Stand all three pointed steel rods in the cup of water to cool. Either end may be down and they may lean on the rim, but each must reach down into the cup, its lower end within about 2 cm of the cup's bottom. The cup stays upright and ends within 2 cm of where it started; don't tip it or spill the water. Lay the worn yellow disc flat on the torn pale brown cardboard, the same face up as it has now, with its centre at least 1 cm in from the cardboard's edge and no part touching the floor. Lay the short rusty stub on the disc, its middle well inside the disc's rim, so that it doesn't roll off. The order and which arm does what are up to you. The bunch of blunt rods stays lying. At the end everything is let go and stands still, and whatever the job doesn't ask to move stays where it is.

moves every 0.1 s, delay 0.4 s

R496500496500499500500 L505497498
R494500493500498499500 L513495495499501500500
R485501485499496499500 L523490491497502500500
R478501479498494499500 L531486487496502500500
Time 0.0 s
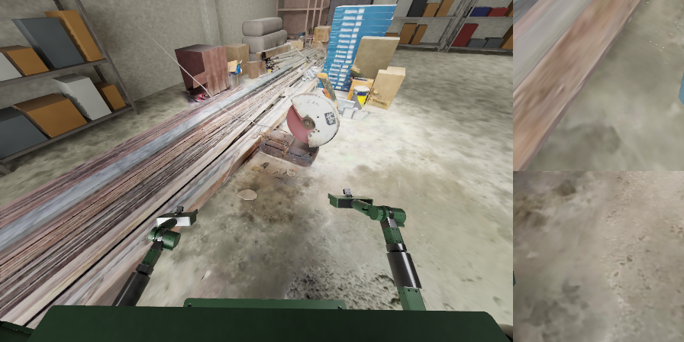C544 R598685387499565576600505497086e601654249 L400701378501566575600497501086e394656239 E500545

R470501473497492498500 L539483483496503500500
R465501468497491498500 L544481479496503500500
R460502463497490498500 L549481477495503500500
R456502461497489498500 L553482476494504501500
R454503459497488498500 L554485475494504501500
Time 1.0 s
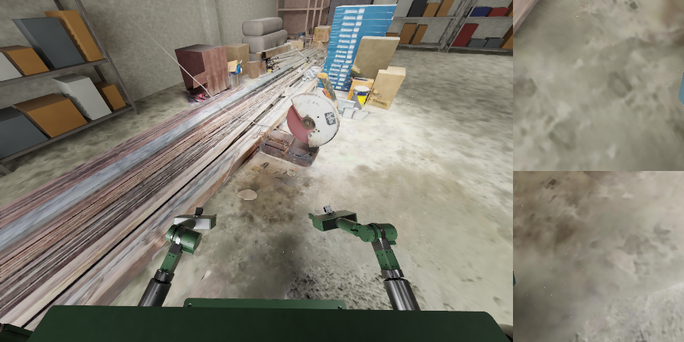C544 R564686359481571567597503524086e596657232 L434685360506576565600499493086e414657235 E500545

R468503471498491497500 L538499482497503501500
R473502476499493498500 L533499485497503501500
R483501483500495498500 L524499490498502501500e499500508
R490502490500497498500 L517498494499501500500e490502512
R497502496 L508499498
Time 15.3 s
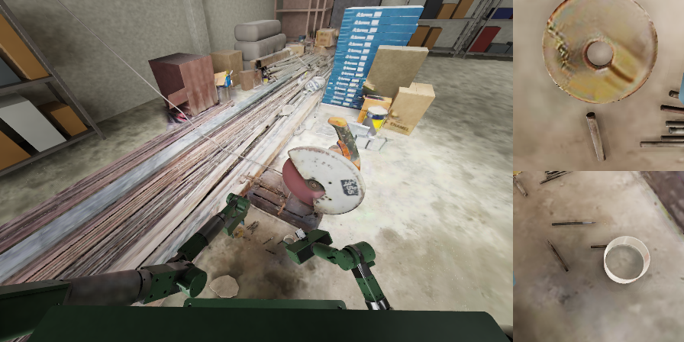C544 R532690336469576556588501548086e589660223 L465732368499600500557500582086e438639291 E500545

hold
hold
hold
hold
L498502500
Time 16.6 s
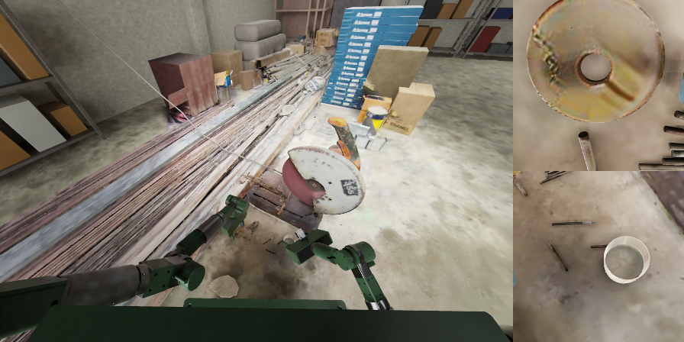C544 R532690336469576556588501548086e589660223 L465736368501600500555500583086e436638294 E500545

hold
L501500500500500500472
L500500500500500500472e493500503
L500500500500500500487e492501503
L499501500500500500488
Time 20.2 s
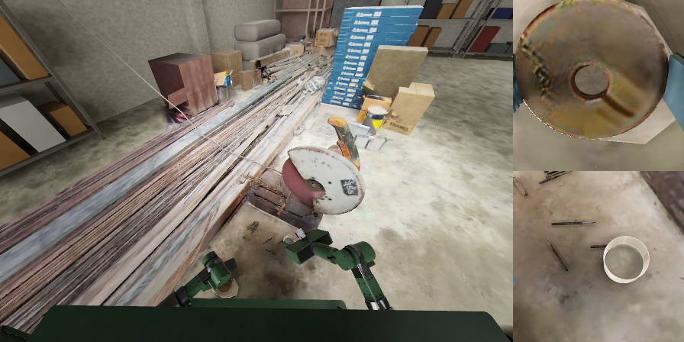C544 R532690336469576556588501548086e589660223 L455732305500600500591500542070e402661241 E500545

L500509500
L500511500
L501509500
L501507499
L500504499500500500514
L500501500500500500512
L500500500500500500505
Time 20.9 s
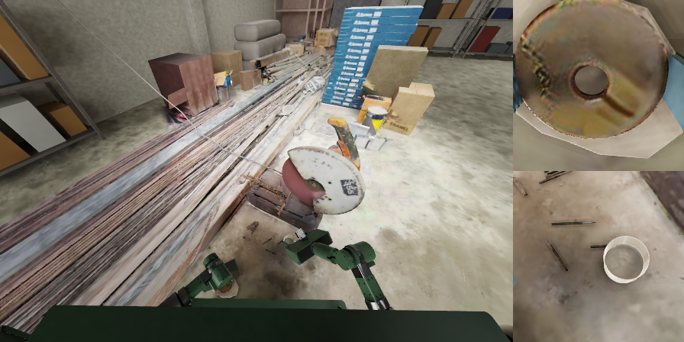C544 R532690336469576556588501548086e589660223 L455736305500600500591500542070e402661241 E500545

hold
hold
hold
hold
L501497501
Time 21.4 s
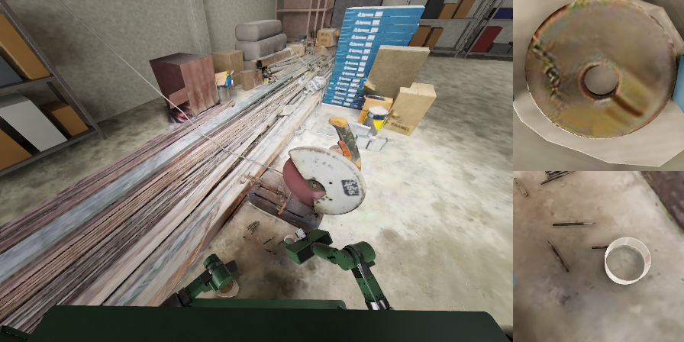C544 R532690336469576556588501548086e589660223 L454737305499600499591501541080e402661241 E500545

L501493501
L503488505500498500500
L504485509500496500500
L509488522501493500500
L513492532500490500500
L517494542500487500488
L520497548500484500488
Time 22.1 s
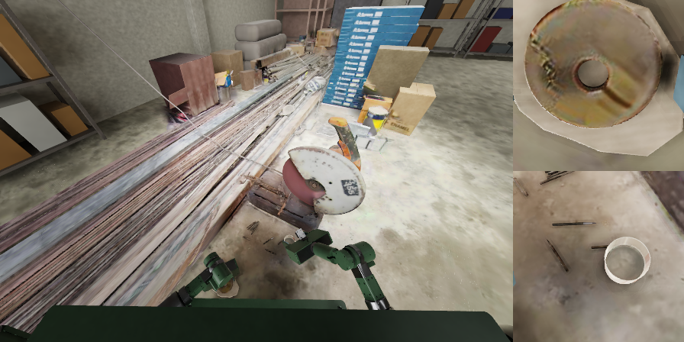C544 R532690336469576556588501548086e589660223 L455735305500600499591501542081e402661241 E500545

L522498553501483500484
L522498556501483500487
L522498554500483499487
L522498552500484499489
L519499546501486500494
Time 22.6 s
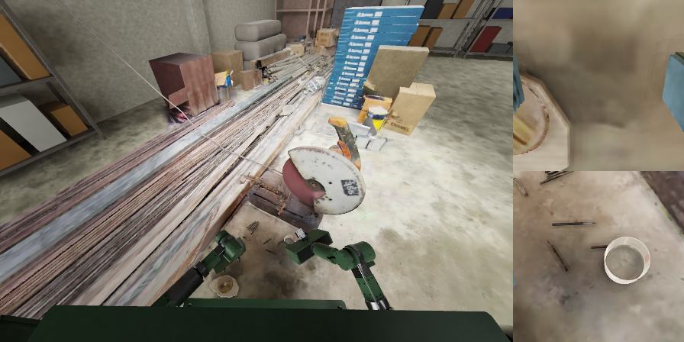C544 R532690336469576556588501548086e589660223 L464731326499600499577501564066e417658257 E500545

L517500541501488500500e512474544
L512501528500492500500e503479536
L506500519500495500500
L503500510
L501499503
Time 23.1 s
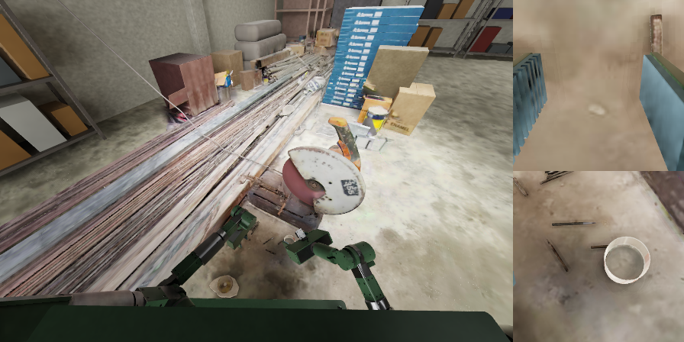C544 R532690336469576556588501548086e589660223 L474731351500600500556500583047e432648279 E500545

hold
hold
L501503500500497500490
L502506500500495500490
L502509500500495500487
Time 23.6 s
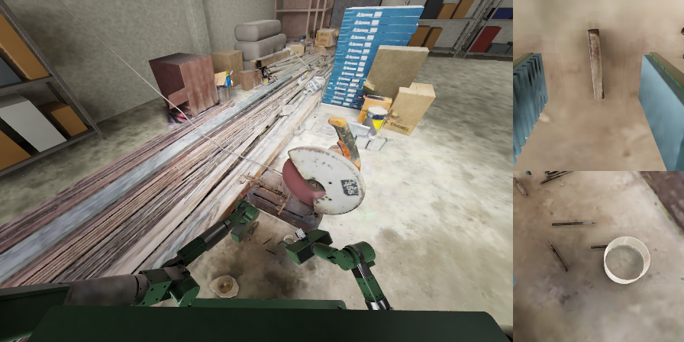C544 R532690336469576556588501548086e589660223 L477732359500600500548500588046e435642290 E500545

L503512500500495500489
L501513499e495496509
L500511500e492497509
L501506500
L500503500
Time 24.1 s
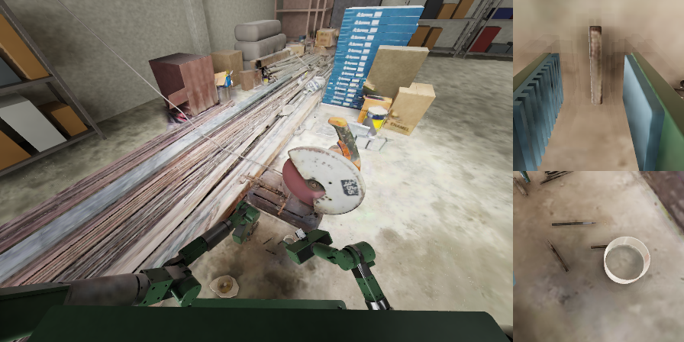C544 R532690336469576556588501548086e589660223 L478735359500600499543501590030e436641290 E500545

L500502500500500500473
L500501501500500500473
L500500500500500500490e494500504
L500500500500500500494e493500503
L499500500500500500494
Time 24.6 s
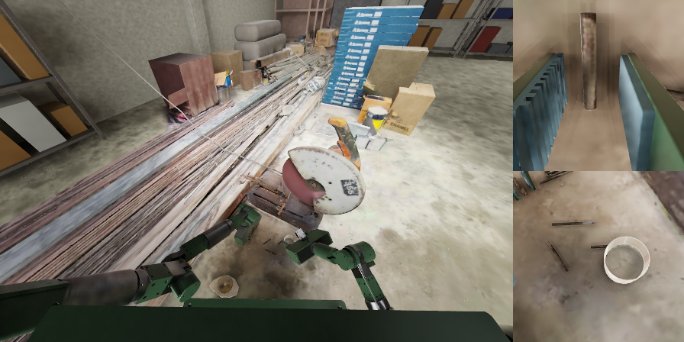C544 R532690336469576556588501548086e589660223 L480739359501600500541500591018e435639293 E500545

L500500500500500500494
hold
hold
L499495500
L500491500
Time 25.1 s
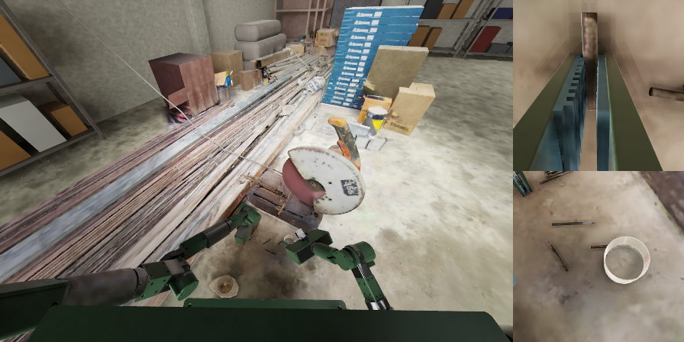C544 R532690336469576556588501548086e589660223 L480739359501600500541500591006e434639295 E500545

L498487494500502500494
L496482489500504500494
L491485477500508500494e473520481
L486489467500512500494e466523476
L481496457500515500494
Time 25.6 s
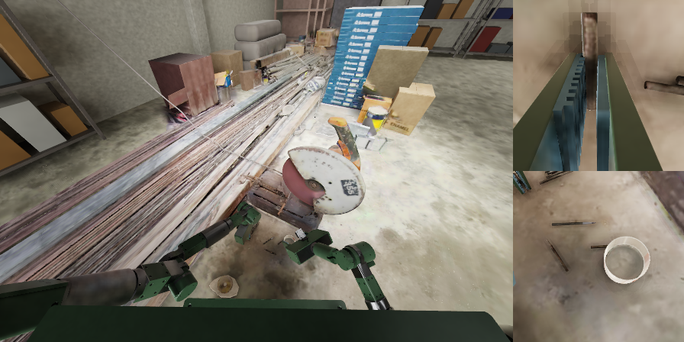C544 R532690336469576556588501548086e589660223 L480736359501600500541500591006e432640293 E500545

L479502450499517500494
L478502445499519501494
L477502444500520501494
L477503445499519500494
L478502447499518500494
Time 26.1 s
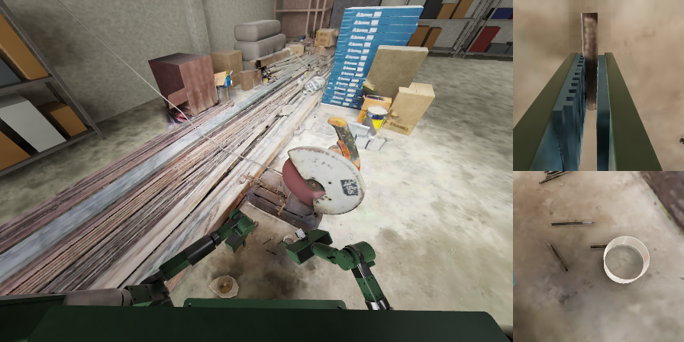C544 R532690336469576556588501548086e589660223 L473729343501600501560499580006e417651281 E500545

L481501454500516500494e475508461
L484502459500514500494e483506462
L490502470499510500494
L493501480499506500494
L496500491e499501488
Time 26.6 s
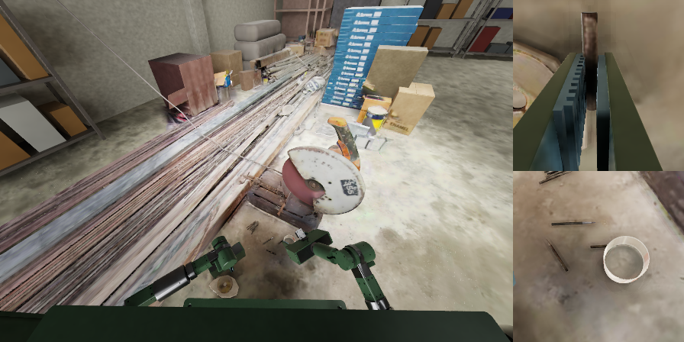C544 R532690336469576556588501548086e589660223 L461730316501600500584499554006e397658263 E500545

L499501497e504501492
L500501498
hold
hold
hold
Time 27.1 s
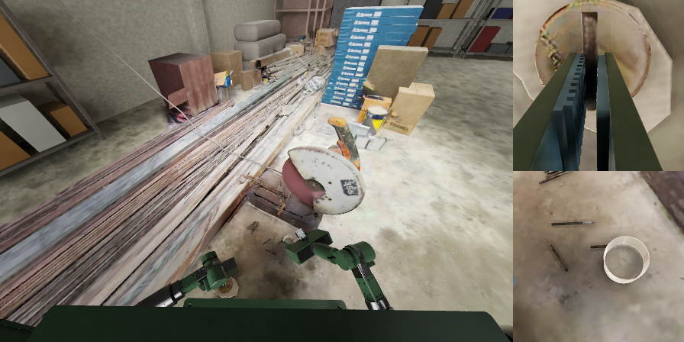C544 R532690336469576556588501548086e589660223 L455730305500600500591500542006e391660252 E500545

L501503499
L501507499
L501511500
L502513500e510502491
L501511499e511502489
L502508498
L501504500500500500514
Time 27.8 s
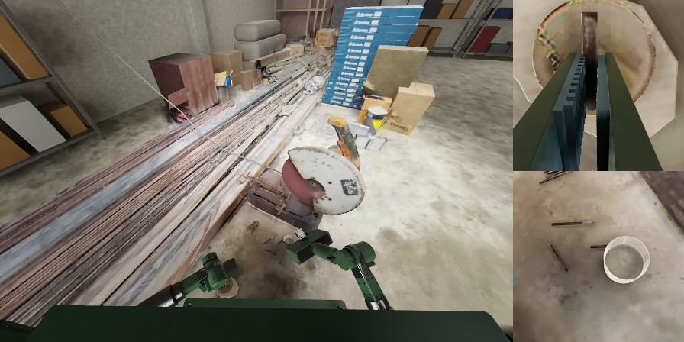C544 R532690336469576556588501548086e589660223 L455732305500600500591500542006e391660251 E500545

L500501501500501500514
L500500500500501500507
Le503500496
hold
hold
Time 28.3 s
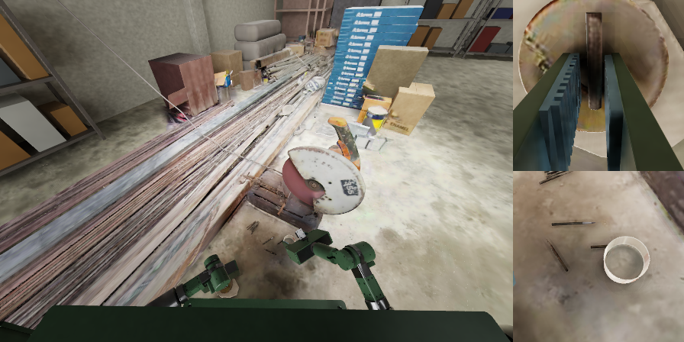C544 R532690336469576556588501548086e589660223 L455737304499600499591501542015e394660248 E500545

hold
hold
R497505500498498499500 L501495500
R494509501496496498500 L501489500
R489516503493492496500 L501480501501500500500
